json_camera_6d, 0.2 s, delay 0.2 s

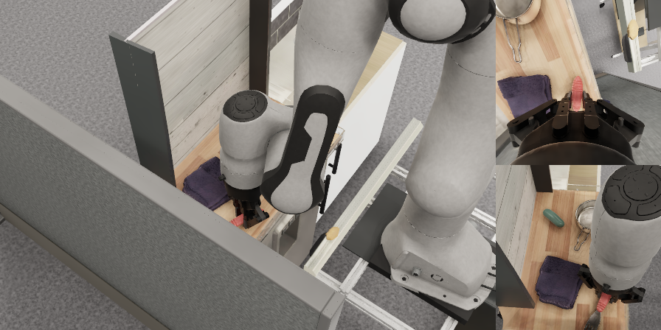R -6 101 1241, -1 60 80, 55 67 -50, 21. Camera 1109, 0 -57 -82
{"arm": {"position": [-0.006, 0.101, 1.241], "rotation": [0.837, -0.436, 0.331, 0.548, 0.674, -0.495], "gripper": 0.021}}

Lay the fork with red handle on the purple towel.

{"arm": {"position": [-0.022, 0.044, 1.224], "rotation": [0.916, -0.332, 0.227, 0.402, 0.755, -0.518], "gripper": 0.000}}
